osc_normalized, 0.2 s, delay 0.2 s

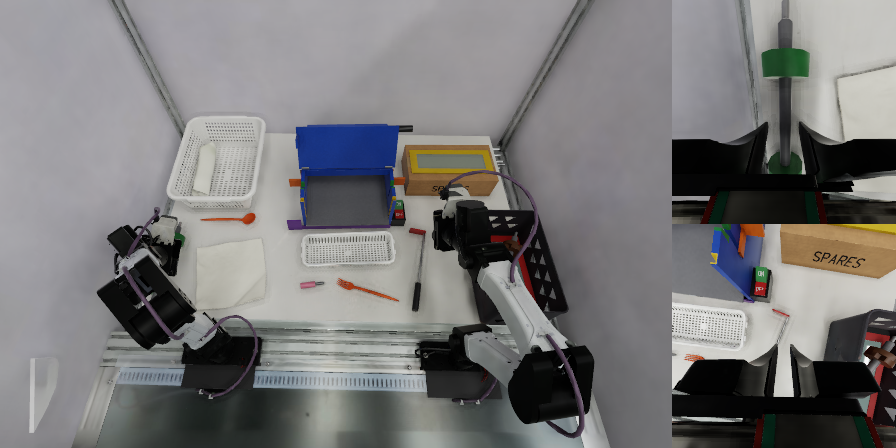R 290 -257 139, 75 14 -65, 18 -98 0, 18. L 232 513 29, 55 17 -81, -3 -97 -23, 46. Camera -171 2 960, 51 2 -86, 3 -100 0

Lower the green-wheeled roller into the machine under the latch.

[0.000, 0.000, 0.000, 0.000, 0.000, 0.000, 0.60, -0.001, 0.005, -0.005, 0.000, 0.000, 0.000, 0.94]
